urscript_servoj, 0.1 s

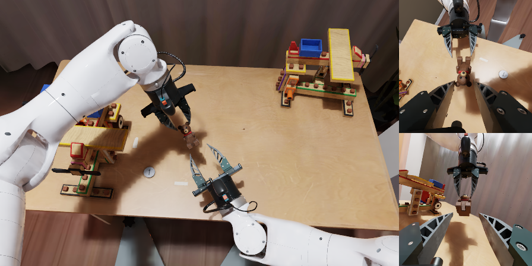R joints -50 -42 -13 -101 20 -30 -52, 408 -29 142, 83 55 12, 51 -82 26, 53. L joints -165 66 163 -63 -7 -27 -89, 475 28 183, -21 -37 -91, -46 86 -25, 35. Camera 105 -46 829, 47 3 -88, 7 -100 0
servoj([-0.8708, -0.7292, -0.2221, -1.7635, 0.3431, -0.5194, -0.9072]) # right
rq_move(87) # right
servoj([-2.8763, 1.1582, 2.8489, -1.0975, -0.1304, -0.4680, -1.5539]) # left
rq_move(144) # left

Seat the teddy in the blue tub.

rq_move(85) # right
servoj([-2.9491, 1.0618, 2.8849, -1.2066, -0.1196, -0.4940, -1.5610]) # left
rq_move(255) # left
